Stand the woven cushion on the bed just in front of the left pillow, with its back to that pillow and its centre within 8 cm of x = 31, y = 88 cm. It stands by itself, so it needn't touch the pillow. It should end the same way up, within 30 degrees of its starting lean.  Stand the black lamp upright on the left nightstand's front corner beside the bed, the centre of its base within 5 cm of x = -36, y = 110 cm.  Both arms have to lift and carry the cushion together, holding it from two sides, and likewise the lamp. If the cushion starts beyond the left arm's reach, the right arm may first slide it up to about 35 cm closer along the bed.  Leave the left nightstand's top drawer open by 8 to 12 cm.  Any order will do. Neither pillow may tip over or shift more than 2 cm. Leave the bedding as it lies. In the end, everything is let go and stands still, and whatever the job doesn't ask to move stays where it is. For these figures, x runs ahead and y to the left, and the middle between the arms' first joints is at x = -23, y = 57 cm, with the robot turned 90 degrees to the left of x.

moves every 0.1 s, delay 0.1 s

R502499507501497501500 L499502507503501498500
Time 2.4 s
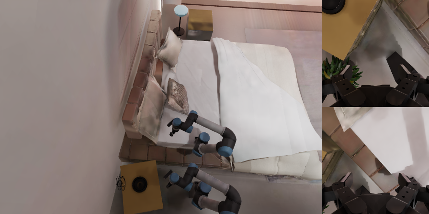C562 R543999441501600500572499570085 L533999318501600499574500567085

R505498513502495502500 L497504514505502496500
R511496531505488503500 L494509531511505491500
R516495543507484504500 L492512542515507488500
R523493562510476506500 L490514555520509485500
R526493570511473508500 L491515558520509485500
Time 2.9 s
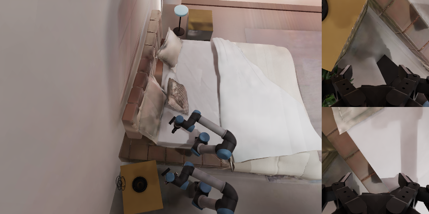C562 R547999453496600507560497580085 L531999330514598513577482561085

R528492576512470509500 L492515560520509485483
R528492576512470509500 L493515560519508486483
R528492577512470509500 L494513561518508487467
R527493577512470509500 L496513561516508488482
R526494578512470509500 L498512561515507488467
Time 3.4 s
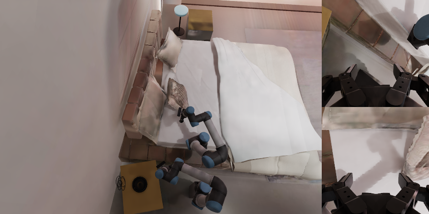C562 R561999487476595519519485597085 L528999357538585537576448540060

R525496578512470508500 L499512561514507489482
R523498578512471508500 L501511564514506489466
R522500578511472508500 L502512567513506490481
R521502579511472509500 L504512572512506490466
R520503580511472508500 L506512575511506491482
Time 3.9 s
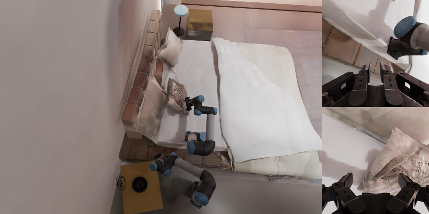C562 R573999522455587521478466591085 L529999386556567548568429520017

R518505580511473508500 L509511577510505493484
R517507580511474508500 L511510576509504494500
R515510579510474508500 L513509575506503495500
R515511580510474508500 L515509576505502495500
R513513579509475508500 L518508575503501497499
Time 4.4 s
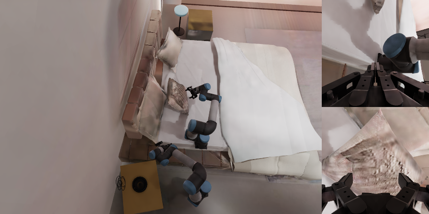C562 R582999558438577513448447567085 L534999420566554552561421505001

R513515580510475508500 L519507575502501498499
R511516579510475508500 L519507574
R512516579510475507500 L519507575501501498499
R510520578509475507500 L520508575
R508524576509475507500 L520508575501501498499
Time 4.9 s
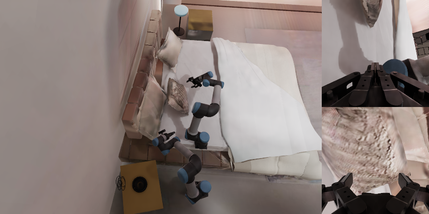C562 R589999595427569498435432533085 L543999454568550553558419502001

R501536569509476508500 L520508574
R496545562509476508500 L519508574501501498499
R491551545508480507500 L520508574
R489550534507483505500 L519509574502501498499
R490538518504490503500 L518508566
